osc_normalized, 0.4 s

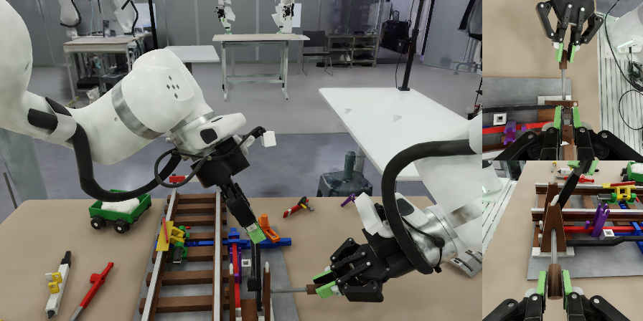R 365 -170 85, -4 86 -50, 100 5 1, 17. L 393 -54 177, -31 -52 -80, -92 -6 39, 11. Camera -108 -34 557, 90 1 -43, 1 -100 -1

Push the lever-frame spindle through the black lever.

[0.000, 0.000, 0.000, 0.000, 0.000, 0.000, 0.99, -0.003, -0.016, -0.050, 0.000, 0.000, 0.000, 1.00]
